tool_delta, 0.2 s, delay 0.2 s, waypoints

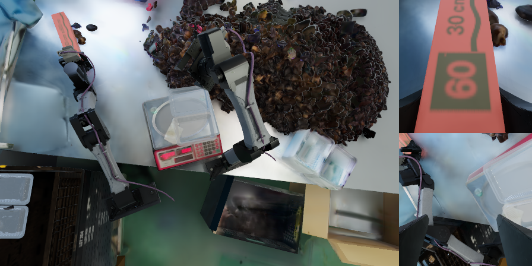R 22 716 350, -37 81 45, 76 54 -35, 87. L -508 1052 571, -40 18 90, 91 1 41, 60. Camera 1070, 8 98 20, 100 -9 0

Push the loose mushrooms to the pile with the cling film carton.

R500499501500500500501 L502568496470503504460
